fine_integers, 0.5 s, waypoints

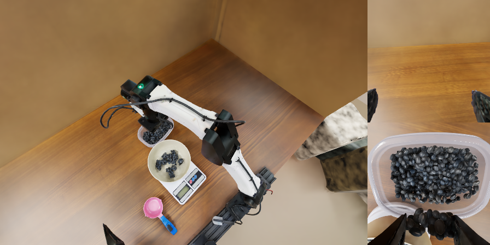R 435 -128 128, 2 1 -100, 20 -98 -1, 40. L 244 240 167, 99 -7 -11, -8 -100 -5, 96. Camera 144 -32 766, 33 -28 -90, -64 -77 0
43469,-12772,12813,-31195,-3073,-270,3996,24414,23959,16676,23294,-1391,20804,9586

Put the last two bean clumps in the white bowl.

37775,-11715,17105,-30870,-5116,-592,3904,24416,23965,16677,23300,-1408,20814,9600
